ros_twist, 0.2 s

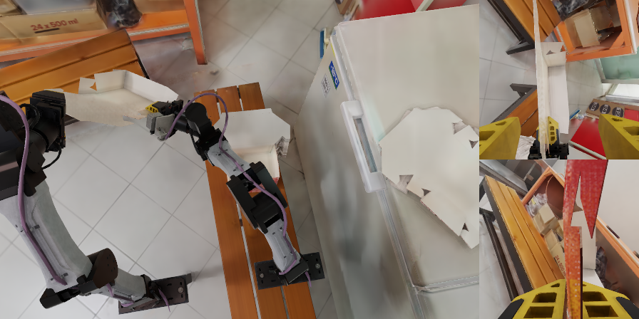R 520 128 402, 51 86 -3, 61 -34 71, 2. L 434 280 607, 75 2 -66, 62 -37 70, 58. Camera 75 -68 1222, 29 -5 -96, -16 -99 0

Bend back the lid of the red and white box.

right_twist: {linear: {x: 0.001, y: 0.001, z: 0.002}, angular: {x: 0.02, y: 0.00, z: -0.01}}
right_gripper: {position: 0.001}
left_twist: {linear: {x: 0.001, y: -0.002, z: 0.005}, angular: {x: -0.01, y: -0.01, z: -0.01}}
left_gripper: {position: 0.058}
